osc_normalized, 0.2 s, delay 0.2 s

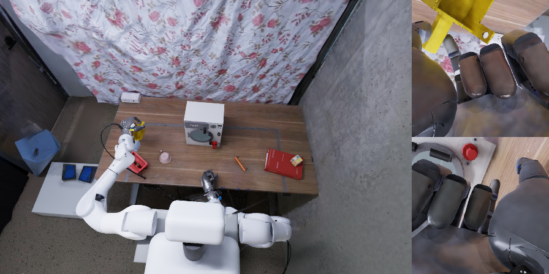R 411 -65 40, 83 -53 -17, -55 -80 -22, 31, tips -63 -141 232, -63 -183 231, -25 -141 141, -5 -144 132, 11 -151 128. L 627 413 228, 38 -33 -86, 62 79 -3, 15, tips -67 151 213, -68 179 218, -35 149 126, -21 153 116, -2 162 108. Camera -126 -21 1383, 52 2 -86, 7 -100 2

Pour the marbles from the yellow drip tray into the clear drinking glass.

[0.000, 0.000, 0.000, 0.000, 0.000, 0.000, 0.36, 0.000, 0.000, 0.000, 0.000, 0.000, 0.000, 0.000, 0.000, 0.000, 0.000, 0.000, 0.000, 0.000, 0.000, 0.000, -0.080, -0.280, -0.079, 0.175, 0.059, -0.156, 1.00, 0.000, 0.000, 0.000, 0.000, 0.000, 0.000, 0.000, 0.000, 0.000, 0.000, 0.000, 0.000, 0.000, 0.000, 0.000]
